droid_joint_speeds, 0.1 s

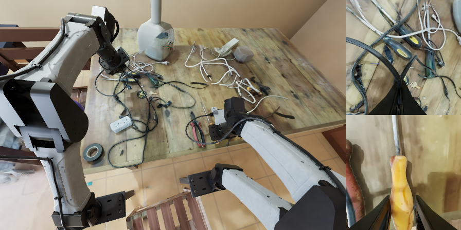R joints -17 66 30 -42 3 -14, 187 -297 26, 19 -12 -98, -6 -99 11, 33. L joints -14 131 128 -64 3 -43, 518 87 143, 37 -15 -92, 41 -86 31, 5. Camera 49 1 566, 43 -19 -88, -21 -97 11

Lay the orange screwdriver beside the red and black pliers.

[0.01, 0.00, 0.02, -0.04, 0.01, 0.01, 0.54, 0.00, 0.00, 0.00, 0.00, 0.00, 0.00, 1.00]
